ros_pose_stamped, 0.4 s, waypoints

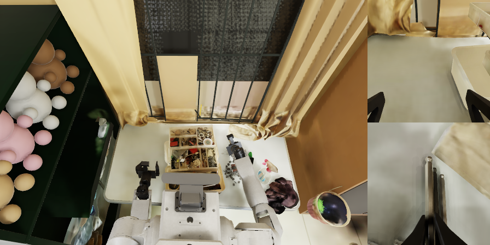R 659 -295 21, 69 5 -72, 30 -93 23, 11. L 456 249 165, 95 -1 -32, -2 -100 -1, 90. Camera -89 -1 1424, 56 3 -83, 2 -100 -2
right_pose: {position: {x: 0.6594, y: -0.2950, z: 0.0209}, orientation: {x: 0.909, y: 0.187, z: 0.368, w: 0.048}}
right_gripper: {position: 0.0105}
left_pose: {position: {x: 0.4556, y: 0.2489, z: 0.1654}, orientation: {x: 0.812, y: -0.011, z: 0.583, w: 0.000}}
left_gripper: {position: 0.0896}

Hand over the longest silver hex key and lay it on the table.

right_pose: {position: {x: 0.6570, y: -0.2897, z: 0.0344}, orientation: {x: 0.911, y: 0.188, z: 0.363, w: 0.043}}
right_gripper: {position: 0.0000}
left_pose: {position: {x: 0.4546, y: 0.2483, z: 0.1627}, orientation: {x: 0.812, y: -0.011, z: 0.583, w: 0.000}}
left_gripper: {position: 0.0892}
